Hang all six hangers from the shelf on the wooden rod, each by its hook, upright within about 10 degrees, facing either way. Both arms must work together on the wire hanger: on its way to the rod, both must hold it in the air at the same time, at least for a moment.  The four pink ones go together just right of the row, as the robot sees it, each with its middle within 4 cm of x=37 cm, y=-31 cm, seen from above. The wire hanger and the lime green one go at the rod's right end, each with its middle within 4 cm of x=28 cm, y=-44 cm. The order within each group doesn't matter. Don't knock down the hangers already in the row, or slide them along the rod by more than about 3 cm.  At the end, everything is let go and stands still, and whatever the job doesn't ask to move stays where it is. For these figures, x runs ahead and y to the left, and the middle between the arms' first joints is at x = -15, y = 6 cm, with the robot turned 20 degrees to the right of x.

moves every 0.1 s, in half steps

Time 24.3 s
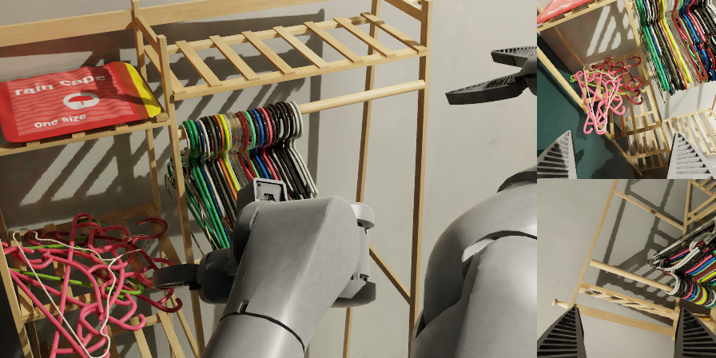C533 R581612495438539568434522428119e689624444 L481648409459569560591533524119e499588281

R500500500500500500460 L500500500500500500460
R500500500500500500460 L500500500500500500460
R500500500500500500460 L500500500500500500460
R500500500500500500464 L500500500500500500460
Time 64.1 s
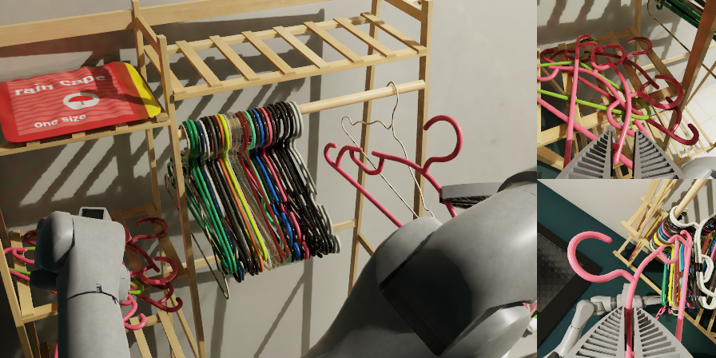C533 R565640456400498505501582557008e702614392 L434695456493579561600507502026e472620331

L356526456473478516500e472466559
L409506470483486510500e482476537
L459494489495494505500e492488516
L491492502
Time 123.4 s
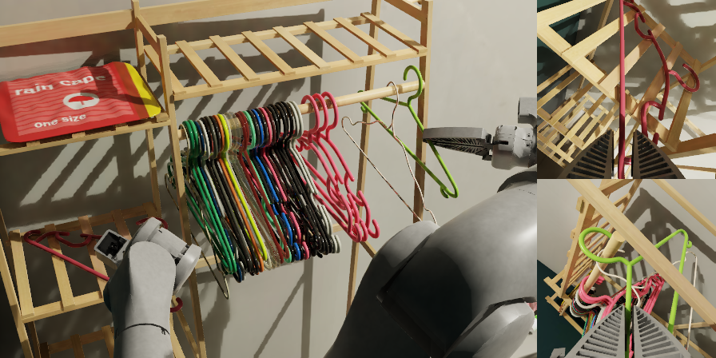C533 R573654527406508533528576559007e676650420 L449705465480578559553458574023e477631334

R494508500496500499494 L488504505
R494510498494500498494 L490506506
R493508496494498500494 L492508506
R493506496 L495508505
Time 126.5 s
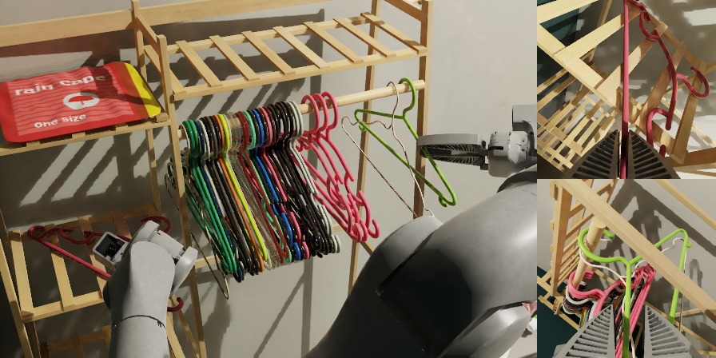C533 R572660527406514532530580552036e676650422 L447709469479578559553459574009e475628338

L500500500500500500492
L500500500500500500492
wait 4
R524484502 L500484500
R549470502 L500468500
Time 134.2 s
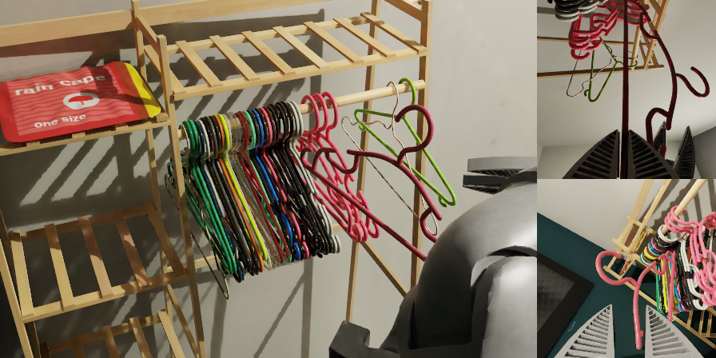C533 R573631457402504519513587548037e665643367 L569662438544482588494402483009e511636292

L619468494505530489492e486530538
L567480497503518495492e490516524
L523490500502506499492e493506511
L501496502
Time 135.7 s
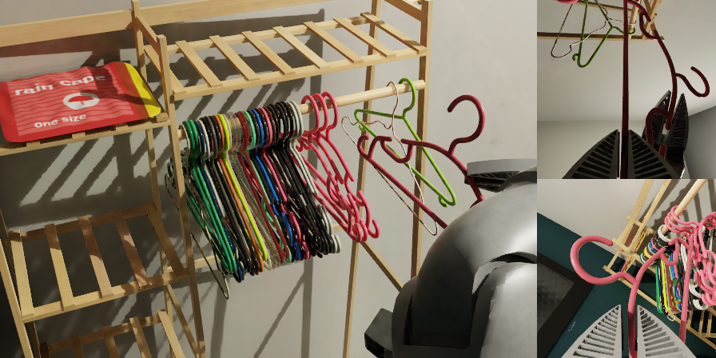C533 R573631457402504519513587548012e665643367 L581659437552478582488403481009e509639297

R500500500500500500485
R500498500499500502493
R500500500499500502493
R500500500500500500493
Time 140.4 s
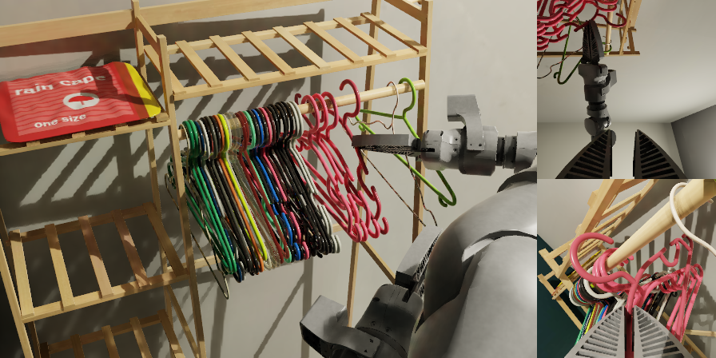C533 R539652517406513531532565569008e645664418 L558641424552478582488402482028e493607290

hold
hold
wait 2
R495502503494502498493
R492506508491502496493
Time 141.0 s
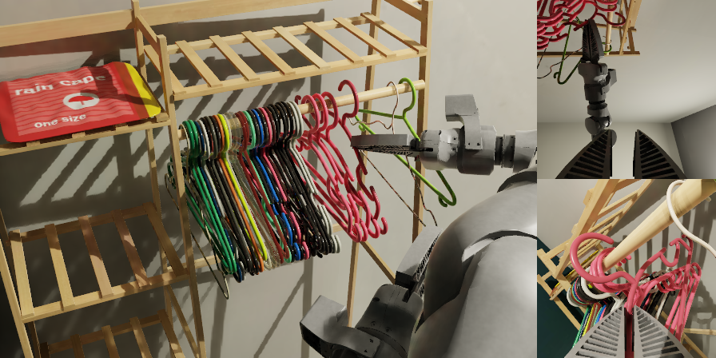C533 R538652517406515532533566567008e644664419 L558641424552478582488402482028e493607290

R489500510488500497493
R497498510494500498493
R498500506494500498493e510496517
R498506506490500497493e513494522
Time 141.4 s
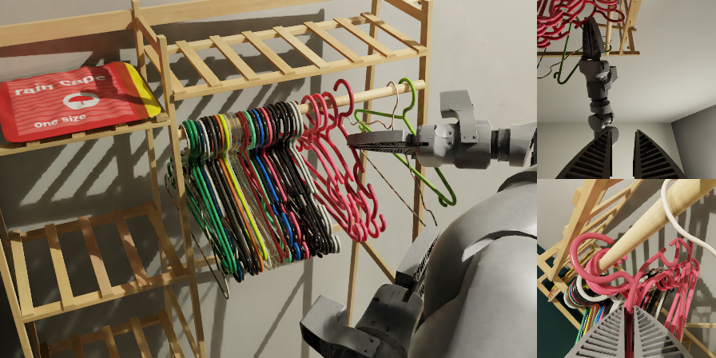C533 R537653519407519531535569564008e642664423 L558641424552478582488402482028e493607290

R496510507489500495493
R496504501493500496493
R498500499496500499493e518494511
R499504502494500498493e528492511
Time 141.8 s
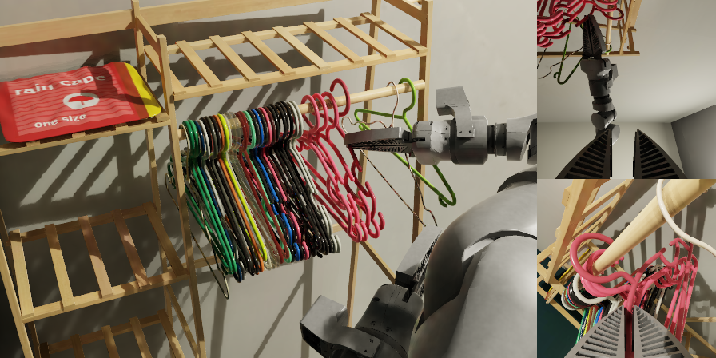C533 R535653520407522530536571560008e642663426 L558641424552478582488402482028e493607290

R502516501493500496493
R502514499493500496493
R499508496492500498493
R498502499e527492509
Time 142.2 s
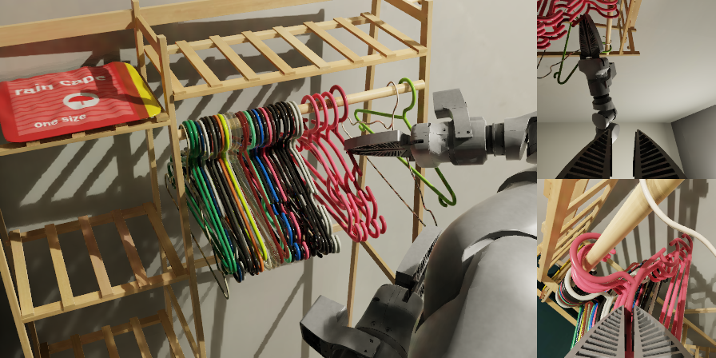C533 R535656519408525529538573557008e644663428 L558641424552478582488402482028e493607290

R500502500e535490509
R506512500497500497493
R503512495495500497493
R502510494
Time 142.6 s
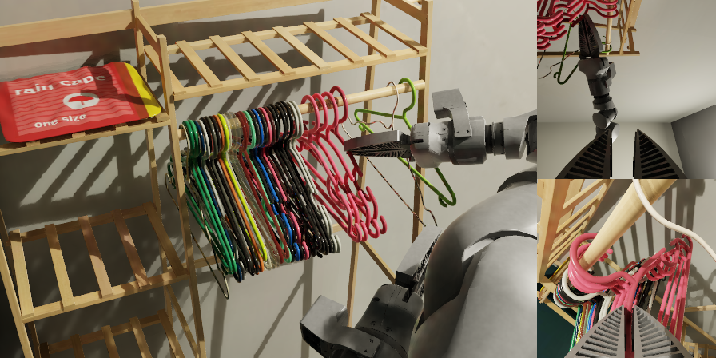C533 R536657520408527529539573556008e648662429 L558641424552478582488402482028e493607290

R501504496496498499493e519494505
R500504494e523492508
R504510499496500499493
R503512495494500498493
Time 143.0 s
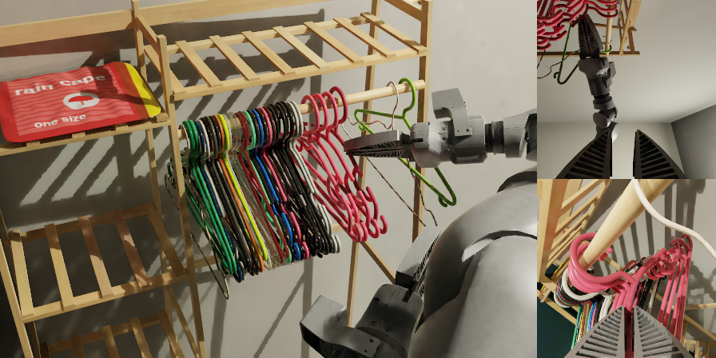C533 R535657520408527528539574555008e650661430 L558641424552478582488402482028e493607290

R502510494494500498493
R502508494
R501506496496500499493e515494504
R499504496e515494504
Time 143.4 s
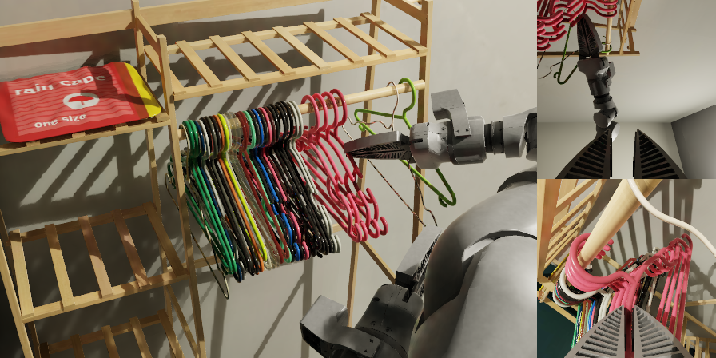C533 R535658519408529527539575553008e651660431 L558641424552478582488402482028e493607290

R502506499
R503506497
R501506496
R501504496
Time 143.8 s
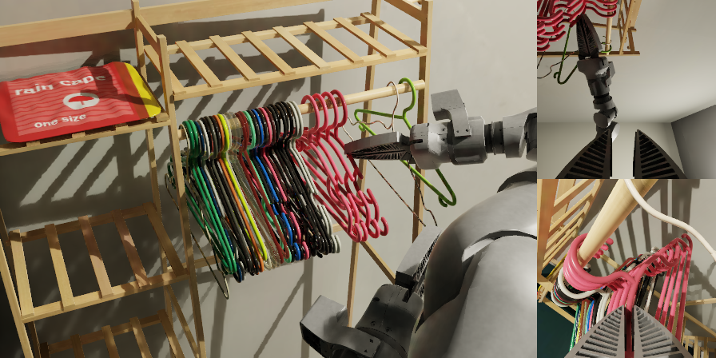C533 R536658519408529527540575553008e652660431 L558641424552478582488402482028e493607290

R501502496
hold
hold
R500502500500500500531
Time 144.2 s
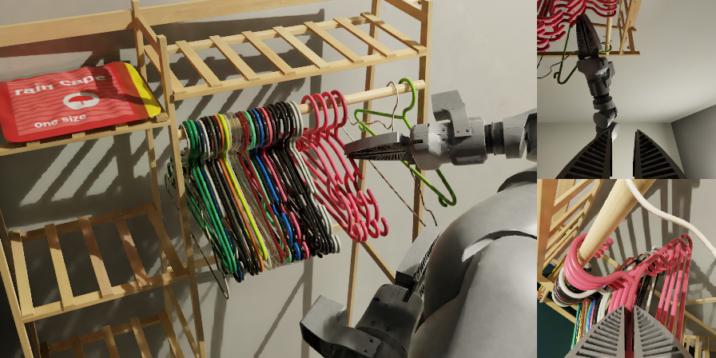C533 R536658519408529527539576552012e652660431 L558641424552478582488402482028e493607290

R500502500500500500531
R500502500500500500522
hold
hold
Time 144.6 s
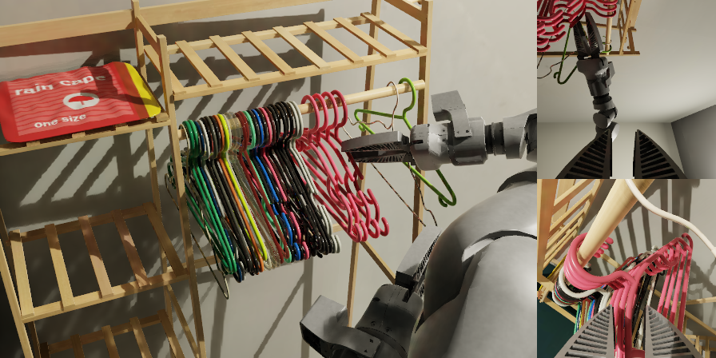C533 R536658519408529527539576552037e653660431 L558641424552478582488402482028e493607290

hold
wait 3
R525484500
R549468502
R555458481
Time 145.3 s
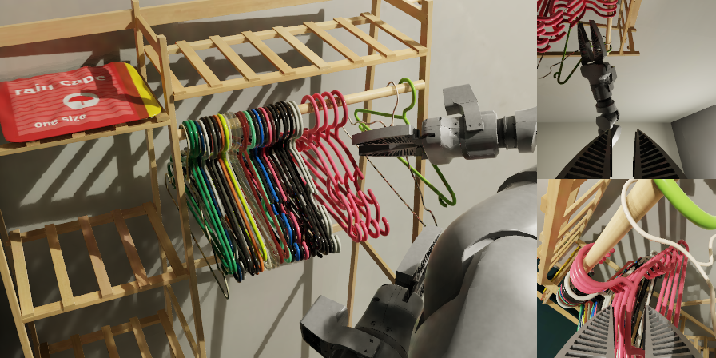C533 R542654519408529528539576552037e656659430 L558641424552478582488402482028e493607290

R549460461
R551458447e565478472
R554456444e573472467
R557458447
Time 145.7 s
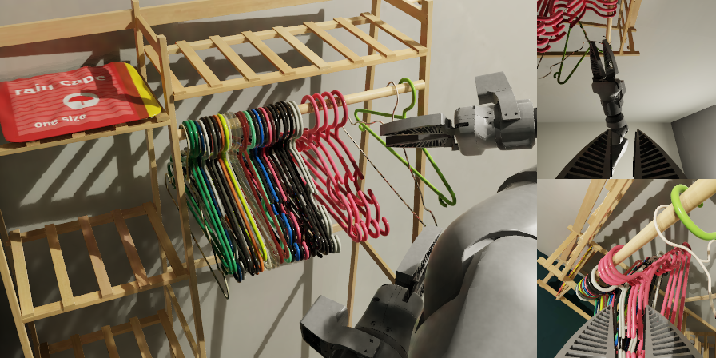C533 R553644510408528528539576552037e667655425 L558641424552478582488402482028e493607290

R555458446
R547464448
R541470453e550470467
R524484473e536476480
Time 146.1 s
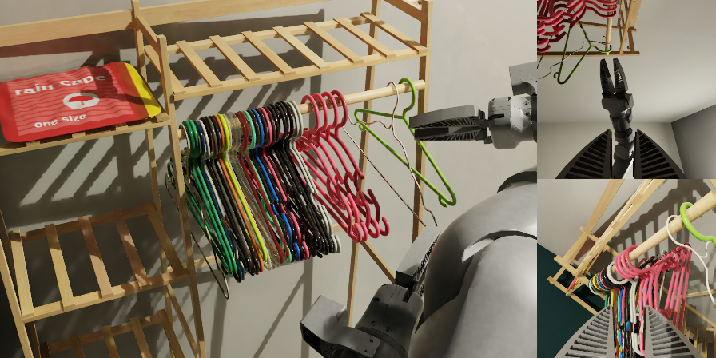C533 R562637502408529528540575552037e675651419 L558641424552478582488402482028e493607290

R505496487
R499494496
R499492498
R499492498
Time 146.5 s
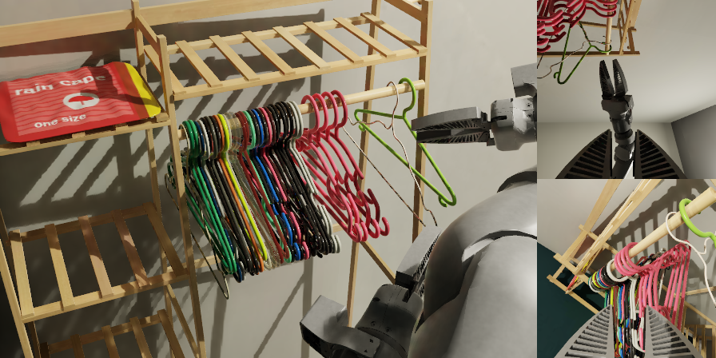C533 R562637501408529527540575552037e677649418 L558641424552478582488402482028e493607290

R499492498
R500494500
hold
hold
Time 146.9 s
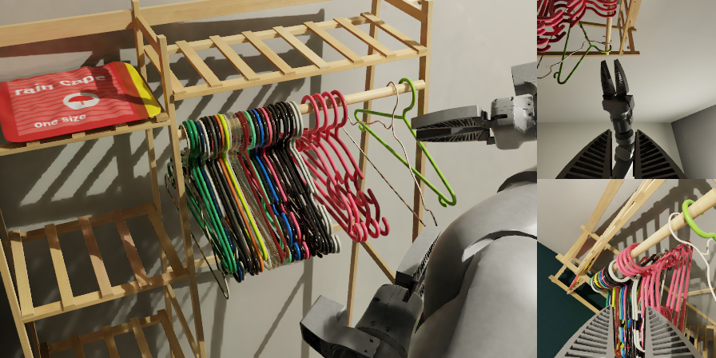C533 R562637501408529527539576552037e677649418 L558641424552478582488402482028e493607290

hold
hold
hold
hold
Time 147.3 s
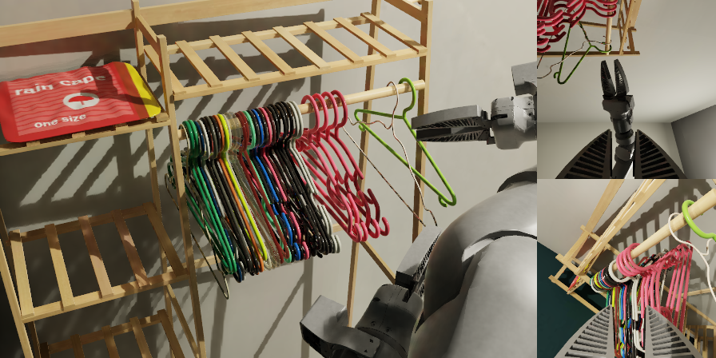C533 R562637501408529527539576552037e677649418 L558641424552478582488402482028e493607290

hold
hold
hold
hold
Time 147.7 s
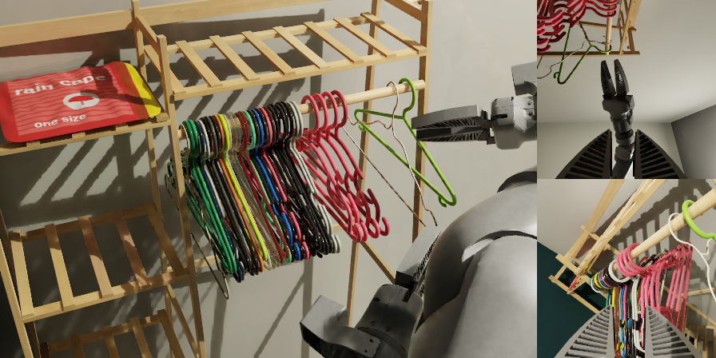C533 R562637501408529527539576552037e677649418 L558641424552478582488402482028e493607290

hold
hold
hold
hold
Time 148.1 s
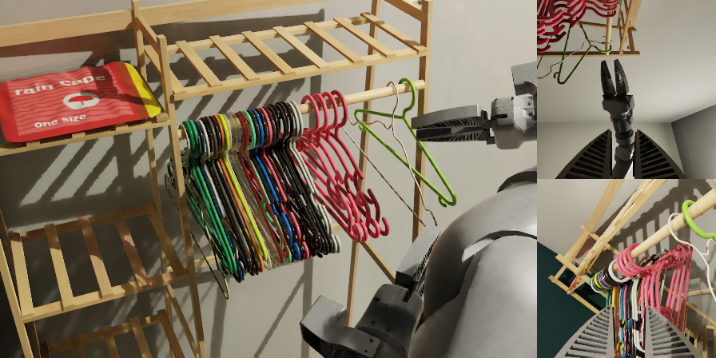C533 R562637501408529527539576552037e677649418 L558641424552478582488402482028e493607290

done
